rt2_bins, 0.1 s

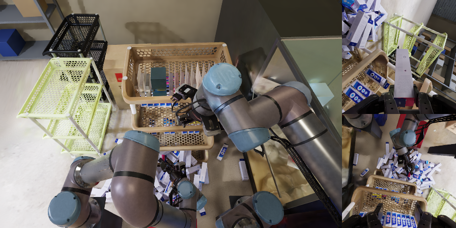R 254 -99 432, 24 12 -96, -26 97 6, 63. L 278 27 -25, 77 59 -24, -14 53 83, 38. Camera -114 -22 1028, 56 0 -83, -1 -100 -1

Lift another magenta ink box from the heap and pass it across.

0 128 128 128 128 128 128 72 128 128 128 128 128 128 255
